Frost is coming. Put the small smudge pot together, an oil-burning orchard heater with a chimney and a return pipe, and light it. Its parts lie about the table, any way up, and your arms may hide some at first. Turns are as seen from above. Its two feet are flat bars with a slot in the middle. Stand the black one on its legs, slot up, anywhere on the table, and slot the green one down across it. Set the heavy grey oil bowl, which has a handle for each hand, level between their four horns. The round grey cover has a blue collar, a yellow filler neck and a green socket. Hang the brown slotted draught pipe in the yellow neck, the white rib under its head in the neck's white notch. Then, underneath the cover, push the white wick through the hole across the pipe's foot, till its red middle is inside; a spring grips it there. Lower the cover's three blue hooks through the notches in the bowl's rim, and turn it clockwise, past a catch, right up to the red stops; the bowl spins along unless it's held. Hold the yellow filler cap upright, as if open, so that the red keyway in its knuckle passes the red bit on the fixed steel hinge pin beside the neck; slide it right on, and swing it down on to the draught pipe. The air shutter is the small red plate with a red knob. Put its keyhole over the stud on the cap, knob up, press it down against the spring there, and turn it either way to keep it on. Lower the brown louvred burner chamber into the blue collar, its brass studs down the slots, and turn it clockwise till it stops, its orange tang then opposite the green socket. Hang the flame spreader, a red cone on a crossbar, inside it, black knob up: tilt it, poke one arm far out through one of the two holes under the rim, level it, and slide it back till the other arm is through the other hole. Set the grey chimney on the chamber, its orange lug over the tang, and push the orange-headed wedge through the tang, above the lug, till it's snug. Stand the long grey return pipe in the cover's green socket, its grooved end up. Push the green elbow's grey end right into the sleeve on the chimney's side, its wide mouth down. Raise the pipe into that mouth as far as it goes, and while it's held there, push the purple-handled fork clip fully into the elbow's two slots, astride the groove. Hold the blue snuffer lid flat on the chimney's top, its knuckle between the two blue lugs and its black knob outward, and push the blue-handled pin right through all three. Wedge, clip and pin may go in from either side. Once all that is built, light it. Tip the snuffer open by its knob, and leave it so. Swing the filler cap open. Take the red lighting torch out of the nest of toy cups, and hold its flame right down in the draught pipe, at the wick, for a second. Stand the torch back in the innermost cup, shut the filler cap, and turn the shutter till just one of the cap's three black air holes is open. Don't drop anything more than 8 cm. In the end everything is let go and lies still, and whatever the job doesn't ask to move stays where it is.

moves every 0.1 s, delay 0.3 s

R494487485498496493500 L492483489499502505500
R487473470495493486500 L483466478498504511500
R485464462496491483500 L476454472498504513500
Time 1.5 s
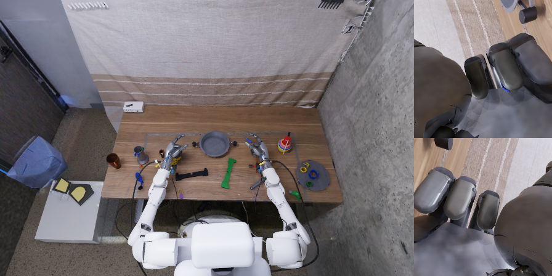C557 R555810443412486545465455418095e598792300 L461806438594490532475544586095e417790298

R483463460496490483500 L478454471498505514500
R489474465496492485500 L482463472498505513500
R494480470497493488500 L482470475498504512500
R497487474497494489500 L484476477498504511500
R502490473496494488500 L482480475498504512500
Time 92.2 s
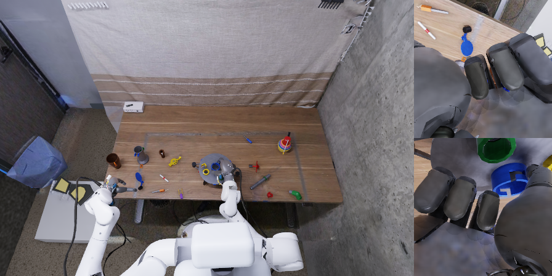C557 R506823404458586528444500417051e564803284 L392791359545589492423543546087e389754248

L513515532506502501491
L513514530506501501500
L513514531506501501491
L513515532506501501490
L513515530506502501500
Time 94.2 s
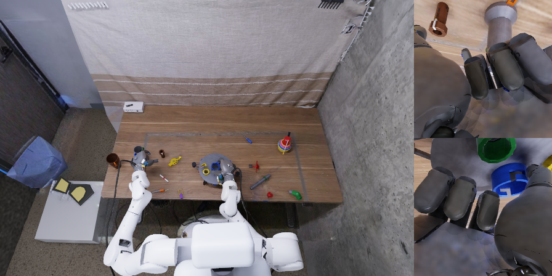C557 R506823404458586528444500417051e564803284 L410819420533589531422507562056e400780280

L506506515503501501500
L504505513
L504504510502500500500
L503502509
L503502508502500501500
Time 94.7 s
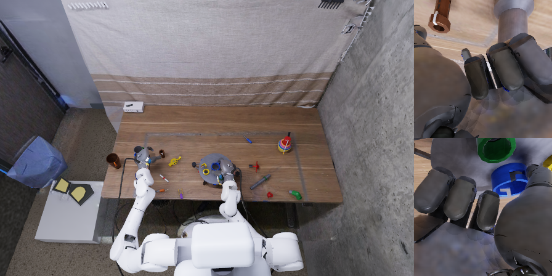C557 R506823404458586528444500417051e564803284 L412823427532588536422503563056e404784285

L503502508
L503502507502501501500
L502502507
L501501504
L501499502
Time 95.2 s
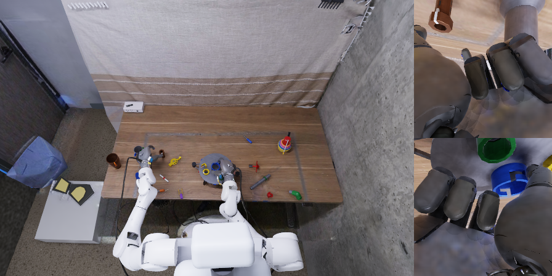C557 R506823404458587528444500417051e564803284 L414824431531587539422500563056e406785288

L500498501
L500498501
hold
hold
hold
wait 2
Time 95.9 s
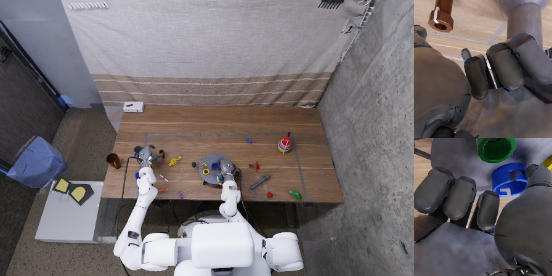C557 R506823404458587528444500417051e564803284 L414825432531587539423499563056e407786289

L504509504
L508517508
L510521508500500501493
L509519508500500501493
L507515506
L505512505
L502507503500500500460
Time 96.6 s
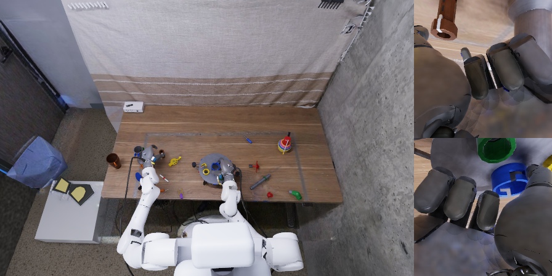C557 R506823404458587528444500417051e564803284 L416830435530587540423498563050e409787291

L500503501500500500460
L499502499500500500474
L499501499500500500474
L499501499500500500474
L499494499
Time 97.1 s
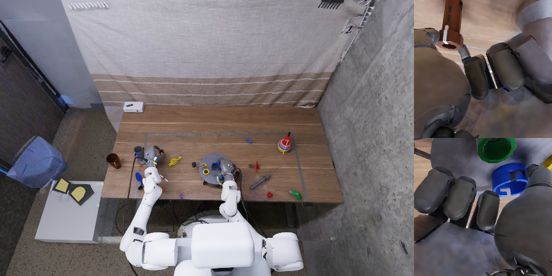C557 R506823404458587528444500417051e564803284 L418834437530587540423497564029e411788293

L499486499
L499480500
L499479501
L499487501
L499494501
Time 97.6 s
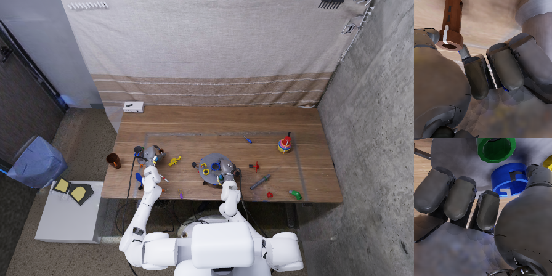C557 R506823404458587528444500417051e564803284 L418831436530587540423498564029e411788293

L499498500
L499498500
hold
hold
hold
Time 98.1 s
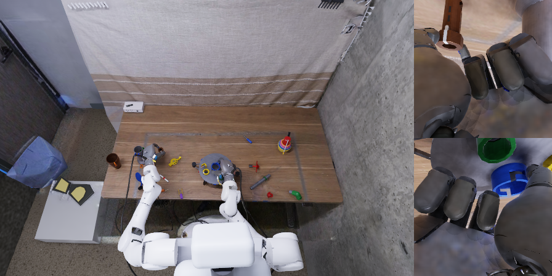C557 R506823404458587528444500417051e564803284 L418827437530587540423498564029e409787293

hold
L518489498500508498490
L536478496500516496490
L543471495500519496490
L541471493500519496490
L540471492501519496490
L539471491501519497490
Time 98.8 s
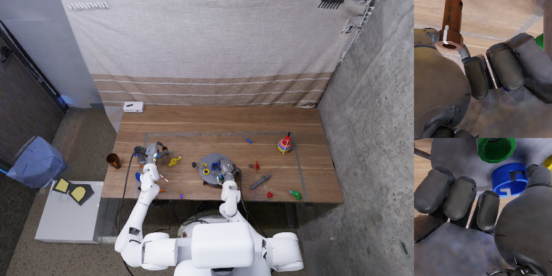C557 R506823404458587528444500417051e564803284 L428821436539586534433501574029e406784293

L535475490500517498490
L531478491501516498490
L524482493501513498490
L523485491500513499490
L527486488500515499490
